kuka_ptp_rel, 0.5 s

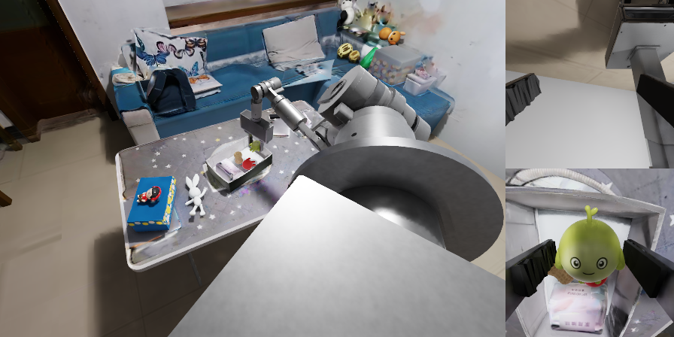R joints 118 -37 -78 -60 29 101 79, 560 -752 104, 3 -3 -100, -99 11 -3, 64. L joints 9 77 -138 13 42 119 -16, 542 450 161, -73 0 -68, 0 -100 0, 96. Torso joints 144. Base. Head -52 48. Camera 40 -49 918, 41 -53 -75, -80 -60 -1

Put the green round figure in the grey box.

R: PTP_REL {A1 8.35, A2 -2.16, A3 -0.62, A4 7.97, A5 -5.85, A6 0.56, A7 3.71}
R: GRIP(23.5)
SET_base({forward 0.0, left 0.0, turn_left 0.05})
